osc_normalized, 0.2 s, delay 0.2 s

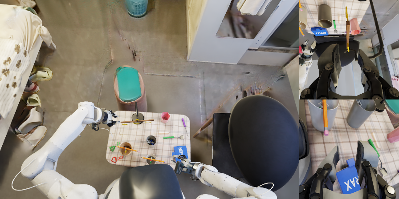R 272 -157 129, 39 82 -42, 90 -24 37, 28. L 446 215 316, 18 -49 -85, 98 20 9, 30. Camera 77 6 1433, 42 2 -91, 7 -100 2

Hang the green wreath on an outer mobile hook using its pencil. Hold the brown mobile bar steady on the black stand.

[-0.043, 0.032, 0.004, -0.021, -0.005, 0.032, 0.57, -0.001, 0.003, -0.037, 0.002, 0.031, -0.016, 0.53]
